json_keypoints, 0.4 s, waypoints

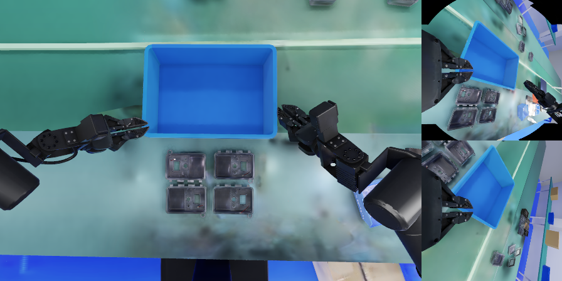R 452 -210 203, 60 37 -71, 52 -85 0, 11. L 404 186 203, 26 -63 -73, -94 -32 -6, 9. Camera 316 -24 881, 7 3 -100, 1 -100 -3
{"right": {"points": [379.9, -253.8, 287.5, 444.2, -196.5, 202.5, 460.3, -222.7, 202.6]}, "left": {"points": [371.8, 260.8, 290.7, 389.8, 180.9, 201.8, 417.4, 190.4, 203.6]}}

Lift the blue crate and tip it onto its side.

{"right": {"points": [400.1, -265.7, 277.5, 463.3, -207.5, 192.6, 478.7, -230.0, 193.0]}, "left": {"points": [393.4, 272.5, 281.3, 412.5, 193.0, 192.4, 438.3, 202.0, 194.1]}}
